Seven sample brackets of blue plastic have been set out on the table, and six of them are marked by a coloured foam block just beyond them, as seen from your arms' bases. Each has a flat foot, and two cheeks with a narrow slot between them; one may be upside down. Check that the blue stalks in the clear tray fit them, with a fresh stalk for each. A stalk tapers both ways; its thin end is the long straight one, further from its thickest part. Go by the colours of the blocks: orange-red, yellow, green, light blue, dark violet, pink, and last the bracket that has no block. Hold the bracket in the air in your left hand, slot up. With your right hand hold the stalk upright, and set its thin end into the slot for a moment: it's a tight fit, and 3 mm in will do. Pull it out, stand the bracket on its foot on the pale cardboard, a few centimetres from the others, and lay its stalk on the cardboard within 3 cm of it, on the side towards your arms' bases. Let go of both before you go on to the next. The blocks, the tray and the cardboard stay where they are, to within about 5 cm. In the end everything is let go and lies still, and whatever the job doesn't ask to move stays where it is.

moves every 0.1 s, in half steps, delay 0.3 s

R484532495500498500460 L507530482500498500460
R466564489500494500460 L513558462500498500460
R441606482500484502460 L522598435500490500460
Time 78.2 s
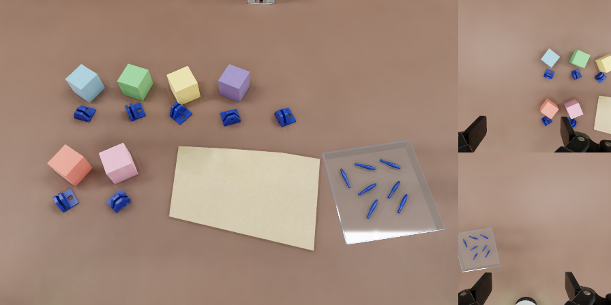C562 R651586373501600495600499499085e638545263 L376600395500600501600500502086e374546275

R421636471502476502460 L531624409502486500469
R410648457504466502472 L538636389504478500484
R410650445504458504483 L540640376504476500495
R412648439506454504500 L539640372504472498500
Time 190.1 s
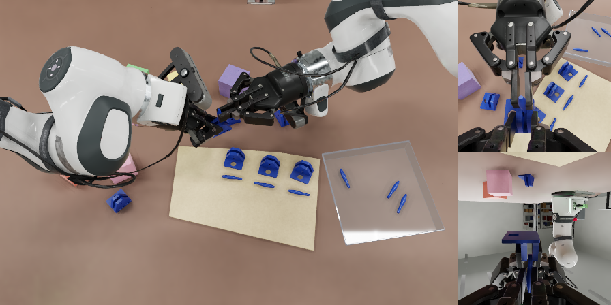C562 R488666363410500456544500410007e608595317 L485676361553582523540500408019e383554296

R559468518 L537554481500504498490
R600472506514498497492 L574556447498518500490
R634480491530498495492 L603554418496530504490
R647494465548498494492 L623546407498542506490
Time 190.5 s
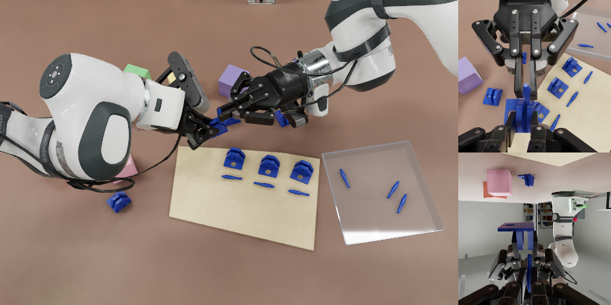C562 R490665363411500455545500411007e610593317 L484680361552582525541502409019e385555297

R646502441558496494492 L629542405498550508490
R641506425564494494492 L625540411496556508490
R635512419568492492492 L617544418496558508490
R633516421570490491492 L611548420496558506490
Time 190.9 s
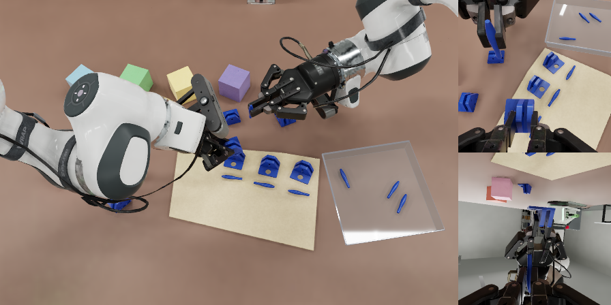C562 R510665362411510455546515413007e616583313 L496685348551584517528502404019e392557297

R633516425570488491492 L611554420496558504490
R635514427570484491492 L613568414494558502490
R636514431568482492492 L617582412494556502490
R632512435568478492492 L596608434494546500490
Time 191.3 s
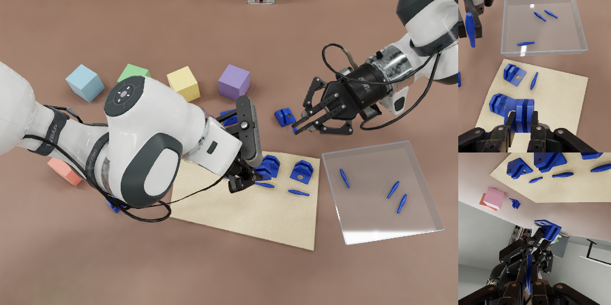C562 R530668351415528456552540425007e622567302 L509687336550586503503502400019e399560297

R626510437568476492492 L575628459496536500490
R606506448566472492492 L549630478496524500490
R591502459566470492492 L534622491496516500490
R555502478564468490492 L528596493498512498490
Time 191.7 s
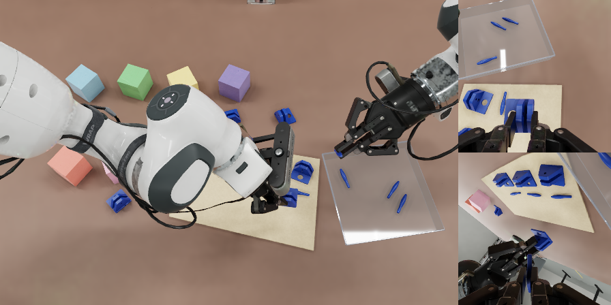C562 R550672340421546459562558447007e627556288 L521694326549587492482501402019e406566303

R528504493564466490492 L524574491500510498490
R506510504562462488492 L522558487502510498490
R492516506560458488492 L517548485502510498490
R488524506558456486492 L515544483502510500490
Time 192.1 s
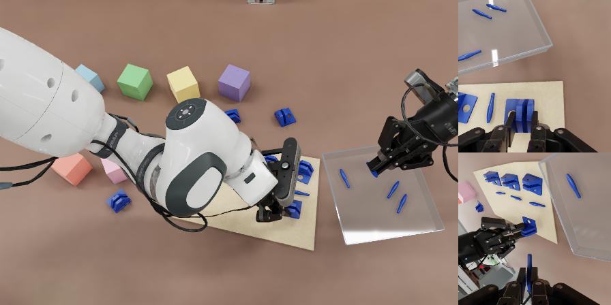C562 R563675334430562464571566476007e629549277 L522706326548587488479499402019e410574309

R488528508556454486492 L515544483502510500490
R490532510554452486492 L515544483502508500490
R490532510552450486492 L515544483502508500490
R490528510549450484492 L515544483502508500490
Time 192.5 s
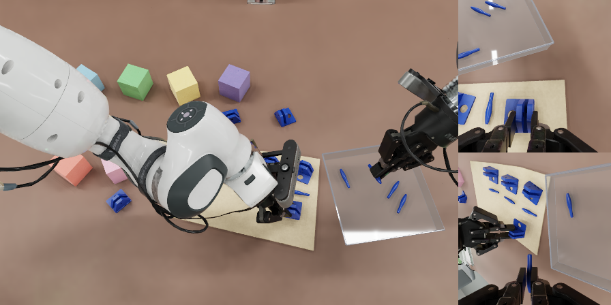C562 R564680334442576470578562509007e628548271 L522707326549587488478499402019e410575310

R490526512547448484492 L515544483502508500490
R488522512543446482492 L515542483502508500490
R486518513541444482492 L515540485500508500490
R484516513539444481492 L514530489498506498517
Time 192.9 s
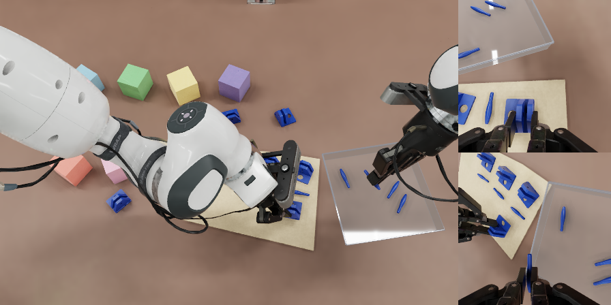C562 R565687334457587477577549542007e626547270 L522707326548587489478499402019e411576310

R482514513537444481492 L508520496498504498517
R482514511533442481492 L492472506500500500517
R480512511531442479492 L476430509500500500510
R456510500527442477492 L441402530500498506500
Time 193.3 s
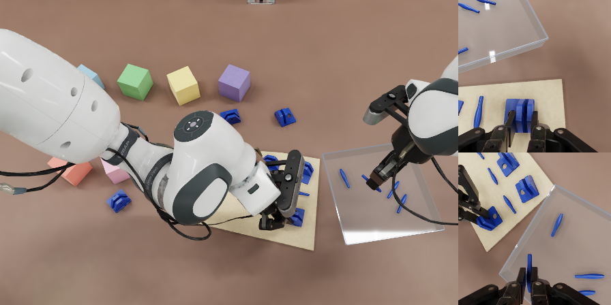C562 R566691334474595485566529569007e624547269 L524712324548587487475500403025e413578311

R429508485525444477492 L402386548500496510500
R389512464521450479492 L358400563501492518500
R358516447517456481492 L330418568501490524500
R340520440510472490492 L322436564501490526500
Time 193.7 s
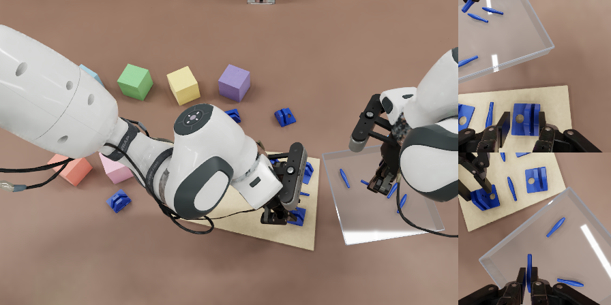C562 R566693333491599493543510590007e622548268 L525704329550586488475501403036e409575310

R332522440504484496492 L326446558501490524500
R334530446 L346452546501492520500
R336536450 L363458535499494516500
R365564473 L400470508498496512500
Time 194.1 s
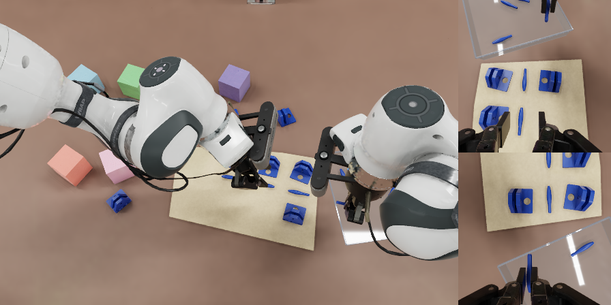C562 R549694321500600501526499597007e616549268 L505694344543590492480501402036e398565306

R392590494 L433480486496496508500
R426598511 L457488472496498506500
R447596524 L469492465494498506500
R461574525 L469492469496498506500
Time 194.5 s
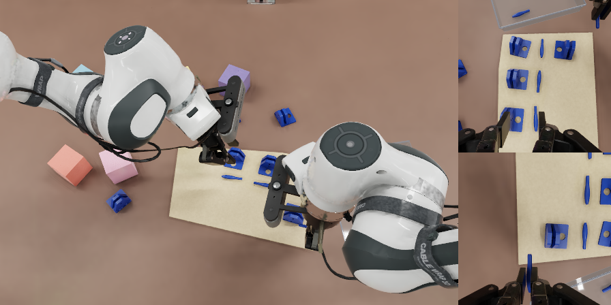C562 R532699313501600501524499597007e608554273 L492690353539592495483502402036e392560303

R465550521 L469490473496498506500
R465530515 L471488479
R466518513 L476486489
R466514511 L484488497
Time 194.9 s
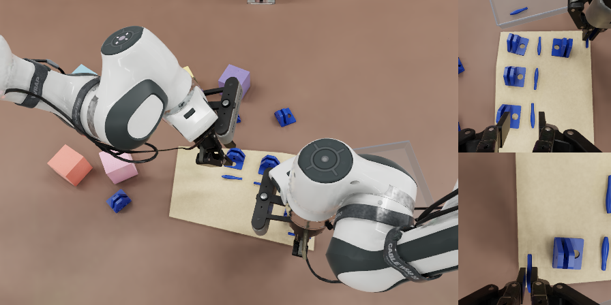C562 R530711314502600499524501597007e601560280 L491690350538592493483500401036e391559301

R468514511 L492492502
R468514511
R468514511 L506502502
R468512511 L508504502
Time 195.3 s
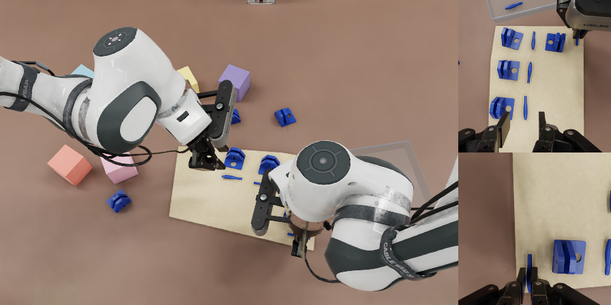C562 R530712314502600499524501597007e600561281 L487688348536593494483500401036e390557298

R468512511 L508504502
R472512509 L508504502
R480510507 L508504502
R488506504 L508504502
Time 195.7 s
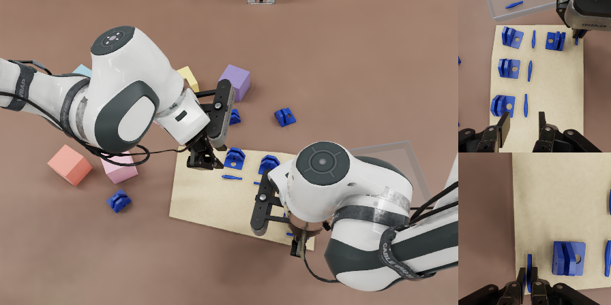C562 R529713314501600500525500597007e599562281 L487688348536593494483500401036e390556297

R496502504 L508504502
L508504502
L508504504
R504498498 L508500506
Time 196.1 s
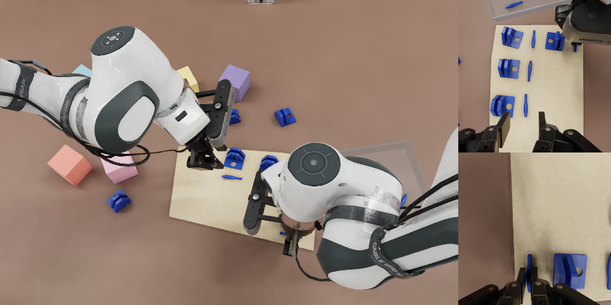C562 R526714315500600500525500597007e598563282 L487688348536593494483500401036e390556297

R504498498 L506498506
R504498498 L506498506
R504498498 L504498504
R504498498
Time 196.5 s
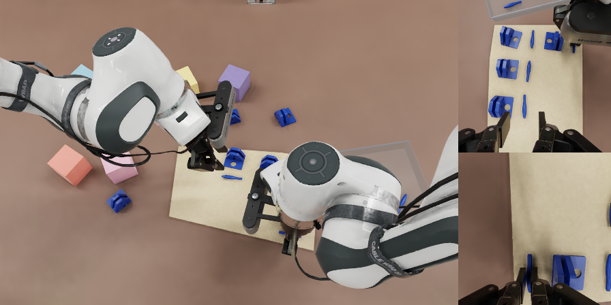C562 R526714316500600500525500597007e598563283 L488689348536593493483499401036e390557298

R504498498
R504498498
R504498498
R504498498
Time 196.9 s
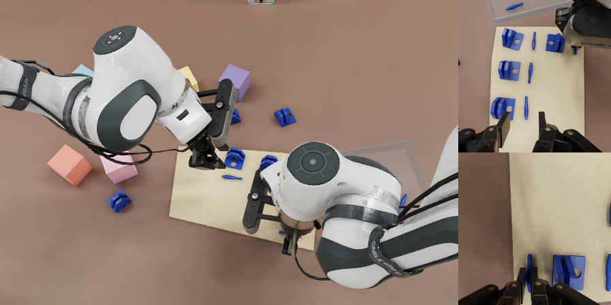C562 R526714316500600500525500597007e598563283 L488689349537593493483500401036e390557298

R504498498
R504498498
R504498498
R504498498
R504498498
R504498498
R504498498500500500514
R504498498500500500512
R504498498500500500512
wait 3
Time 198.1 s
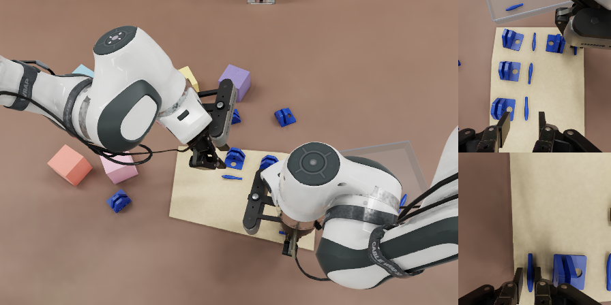C562 R526715315500600500525500597020e598563283 L489688349537593493483500401036e390557298

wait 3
R500496502
R500496504
R498490504 L495502530500496500505
R498482504 L492502560500494500505
R498470500 L490502602500474500505
R498462496 L493502630498456498500
R498446488 L497508644498440496500
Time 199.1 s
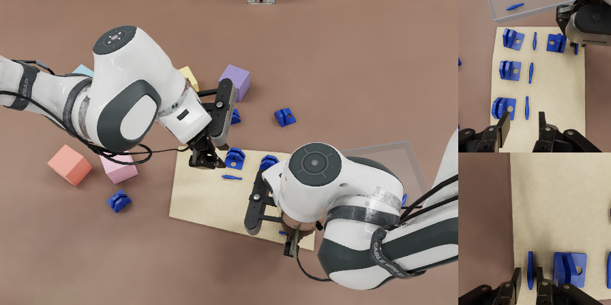C562 R527714315500600500525500597019e598563282 L487689351537593494484500401040e390558299

R497432480 L503516646498432492500
R495416474 L507528626498444492500
R495406472 L508538608498458492500
R512428496496492500508 L509538582496474496500
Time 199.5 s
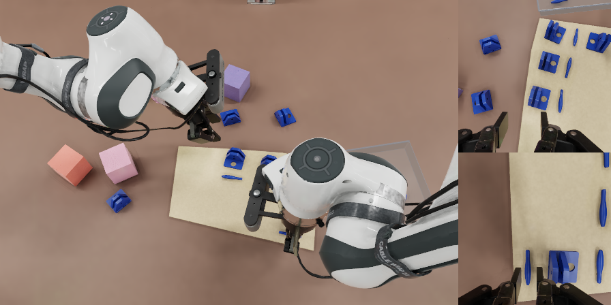C562 R526708316500600502525499597019e601560279 L484689371538592505510501401041e391561304

R531454521496484500508 L510532566496486496500
R545480540494460500508 L512518544498492498500
R550494550494438500500 L511506526
R546500554492412500500 L509498514
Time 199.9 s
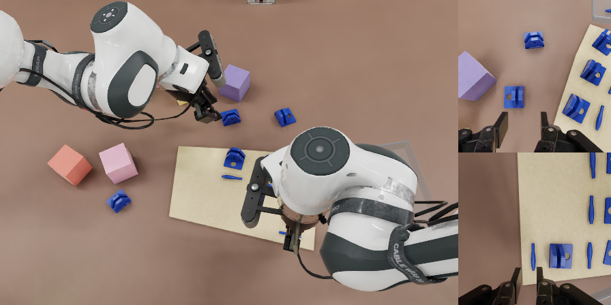C562 R527697316500600503524497597026e606555275 L483695384539592511526500404041e394566309

R542496555492394500500 L506494508
R536494553494382500500 L506492508
R532492549494376502500 L504494508
R532492547494374500500 L502494508
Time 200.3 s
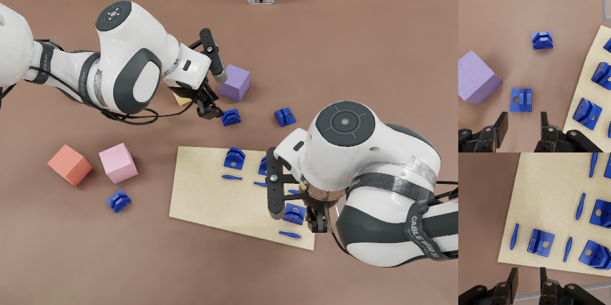C562 R537697326501600502486498599027e611554276 L484697387539591511527500404041e395569312

R530494545494372500500 L500498504
R532496547496372500500
R532498551496372500500
R534504557496374500500
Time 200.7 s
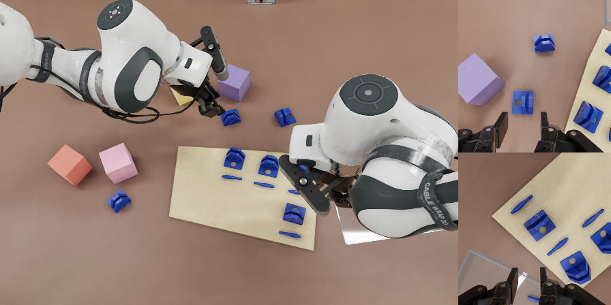C562 R544696335501600502430499571027e615553279 L485696388539591512528500404041e395569312

R534510561496376500500
R528520559496390500500
R520530557494404500500
R508538550492434502500
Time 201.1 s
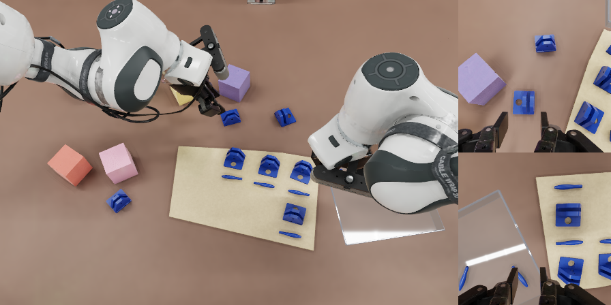C562 R552695344501600502401501514027e619553281 L485696388539591512529500404041e395569312

R498540544492458504500
R483532533492476504500
R475524523494484504500
R469516517496490504500
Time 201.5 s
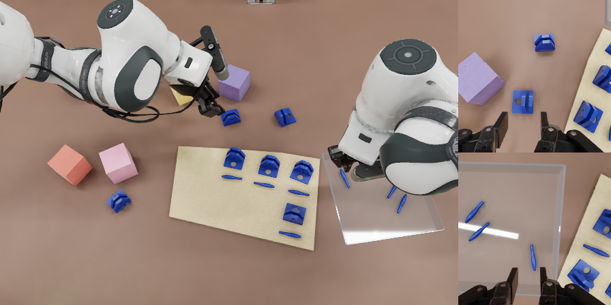C562 R559698350502600502403503477027e622555285 L485696388539591511528500404041e395569312

R471510515496492504500
R470508513496494504500e505518532
R470508513496494504500
R476510511496496504500
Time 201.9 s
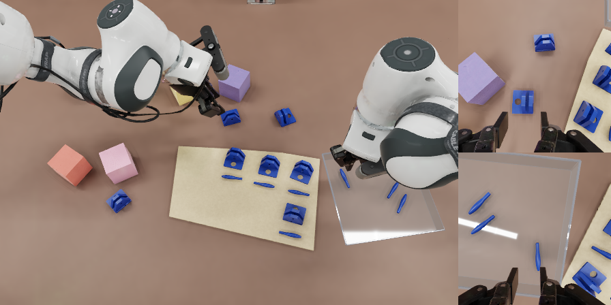C562 R560700352502600502404503473027e622556288 L485696388539591511528500404041e395569312

R486510511496498504500
R494508506
R500504502
hold
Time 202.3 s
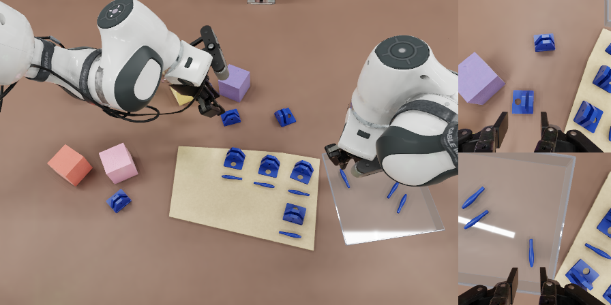C562 R556701353500600501404500471027e623558290 L485696388539591511528500404041e395569312

R502496496
R502494496
R504494496
R506494498
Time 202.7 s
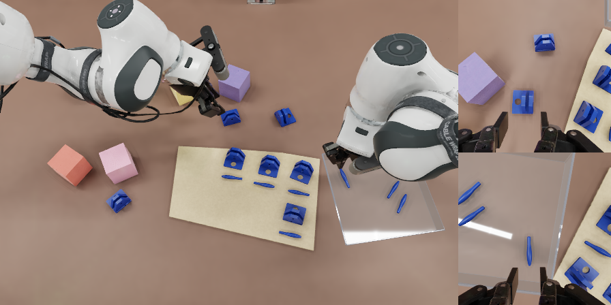C562 R556702354499600500404499471027e623559293 L485696388539591511528500404041e395569312

R506494500
R506494500
R506494500
R506494500
R506494498
R506494498
R506496498
R504498496
R504500496
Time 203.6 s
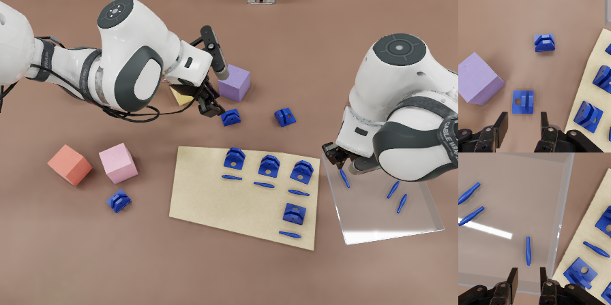C562 R555701354499600500404499471027e623559292 L485696388539591511528500404041e395569312

R502502496
hold
hold
hold
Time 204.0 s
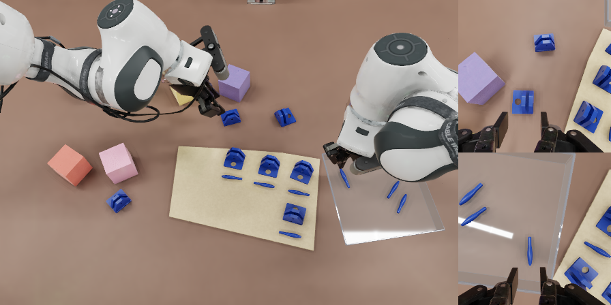C562 R556701353500600500404500470027e623558292 L485696388539591511528500404041e395569312

hold
R500526496 L510520504
R502552488500500500500 L520538507
R502552490 L520538507
R496560490 L526548509500500498500
R486560495 L526550511
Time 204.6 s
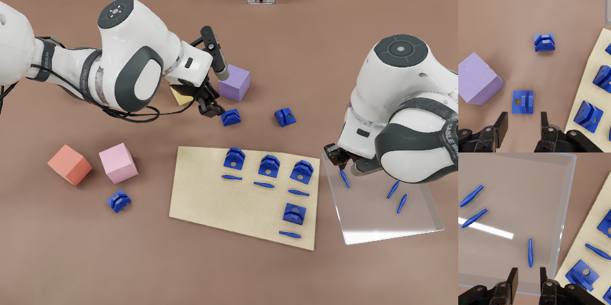C562 R557702353501600500405501470027e623558292 L485697388539592511528500404041e396570313

R482558499 L524544513
R480552501 L518542513
R480546503 L514534511
R480538505 L512528510
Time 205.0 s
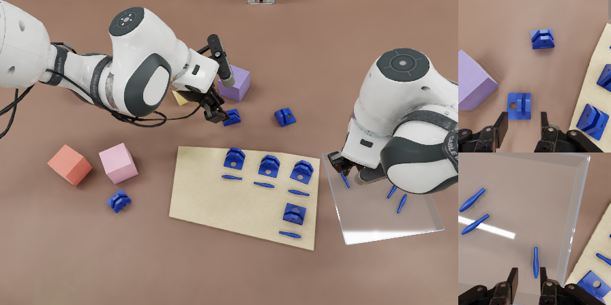C562 R559707351501600501405501469027e622560293 L488704388539592509527498404041e398575316

R480532507 L510518510
R480530507 L508514508
R480532507 L506512506
R480532507 L504510504
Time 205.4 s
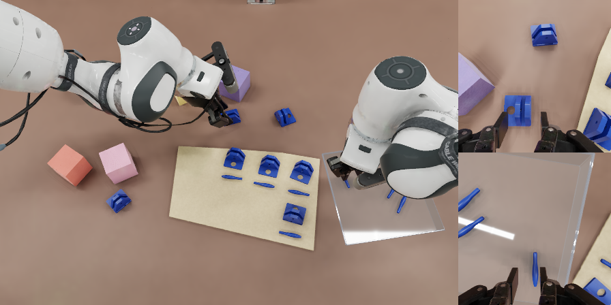C562 R559710350501600500405501469027e622561295 L489710388539592509527498404041e399579319

R480534507 L504512504
R482534505 L504512502
R482534505 L504508502
R482532505 L504504504
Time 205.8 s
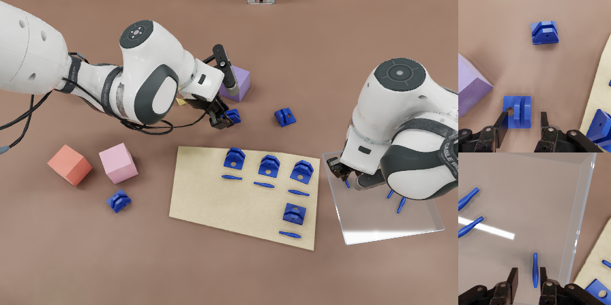C562 R559711350501600501405501469027e622562296 L489711388539592509527498404041e400580320

R480530505 L504500504
R480528505 L504498506
R480526507 L504498506
R480526507 L504498504
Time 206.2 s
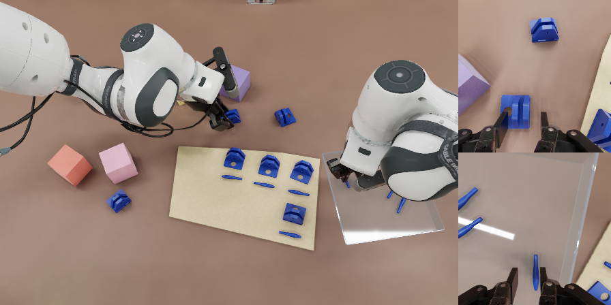C562 R559712350501600501405501470027e621562296 L489713388539592509527498404041e400581320

R482526507 L502500502
R482524507
R486518507
R490510506
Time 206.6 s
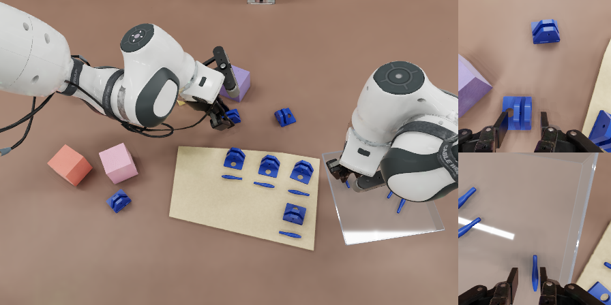C562 R559713350501600501405501470027e621563297 L490712389539591510527499404041e400581320

R500500500 L500500500
R500500500
hold
hold
